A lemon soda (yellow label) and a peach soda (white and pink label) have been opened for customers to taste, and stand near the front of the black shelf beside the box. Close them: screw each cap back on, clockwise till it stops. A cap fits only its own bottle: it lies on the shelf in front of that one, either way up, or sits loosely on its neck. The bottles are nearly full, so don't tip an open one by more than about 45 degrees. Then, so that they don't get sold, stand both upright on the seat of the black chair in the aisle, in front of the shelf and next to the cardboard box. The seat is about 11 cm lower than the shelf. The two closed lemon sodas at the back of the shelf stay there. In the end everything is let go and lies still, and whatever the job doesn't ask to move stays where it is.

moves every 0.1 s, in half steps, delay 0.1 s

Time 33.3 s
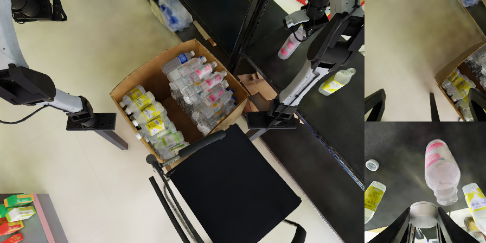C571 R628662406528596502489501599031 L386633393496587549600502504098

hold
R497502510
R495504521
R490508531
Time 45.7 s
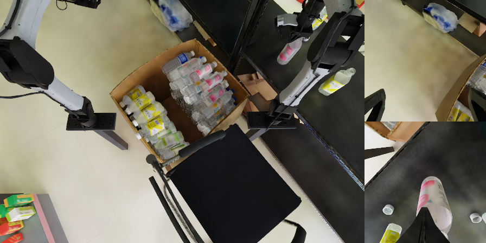C571 R614670403499600497512503599002 L407642427508574567598507480098

R494442513505500496505
R498452513
R501472510503548497500
R503484508503594497500
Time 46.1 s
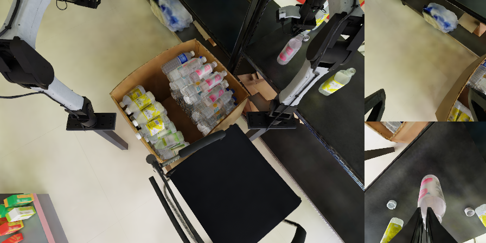C571 R613661403500600499516501599008 L407642427508574567598507480098

R503492508502632499500
R502494506502650499500
R502492506504660499500
R502492506503664497500
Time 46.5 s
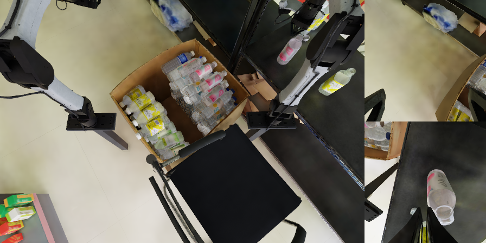C571 R613662404501600498573501568008 L407642427508574567598507480098

R502492506503666497500
R502492506504668499500
R502492506504668499500
R502492506504668499500
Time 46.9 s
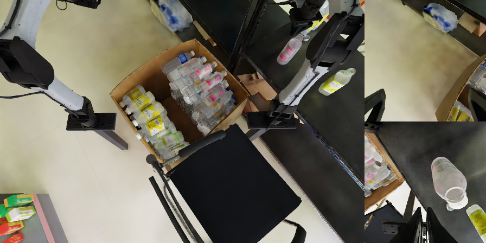C571 R613662404501600497600500504008 L407642427508574567598507480098

R502492506504670499500
R502492506504670499500
R502492506504668499500
R502492506504668499500
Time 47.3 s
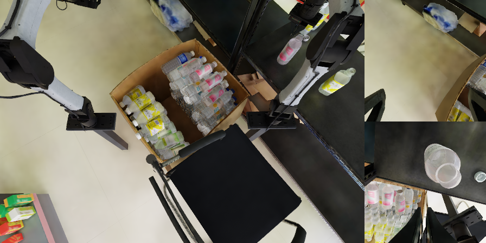C571 R613662404500600497564498423008 L407642427508574567598507480098

R511492513504626499500
R522492520504584499500
R545494537504556499510
R565496545504546499510
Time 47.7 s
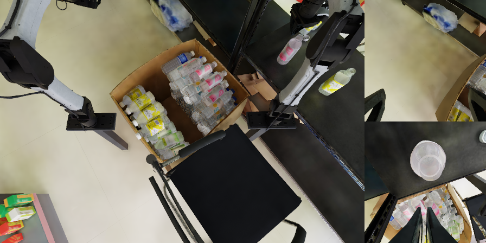C571 R614661406500600497521497402011 L407642427508574567598507480098

R560498536504534499506
R561502534504532499509
R567502538506534500509
R574504542506536500505
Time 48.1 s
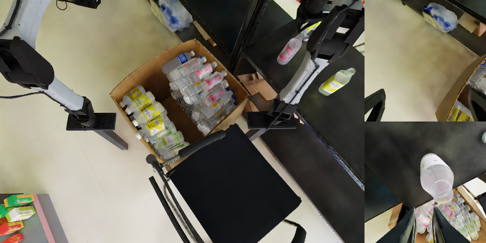C571 R624663413500600498500498400026 L407642427508574567598507480098

R574516542508540504506
R571522545509542507506
R554516534509534507500
R550524540512536511500
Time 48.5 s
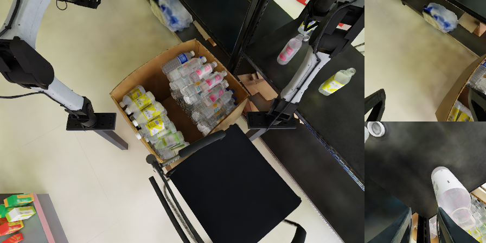C571 R633667418498600499483498402031 L407642427508574567598507480098

R546532545517540513500
R552542551519548517508
R554550544516550522508
R553552541513552525507
